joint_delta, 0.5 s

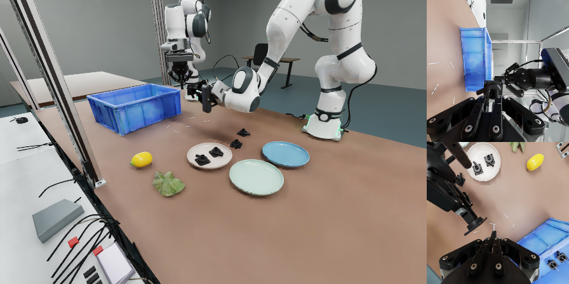R joints 78 20 -39 -102 15 116 -22, 457 -94 254, -1 1 -100, 83 -56 -1, 2. L joints -24 25 -11 -125 -119 111 64, 434 -19 244, 1 -100 0, 0 0 100, 18. Camera 1082 696 479, -64 -59 -49, -67 74 0

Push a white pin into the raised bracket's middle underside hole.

R507492495495493497511498 L501492500493500500498482
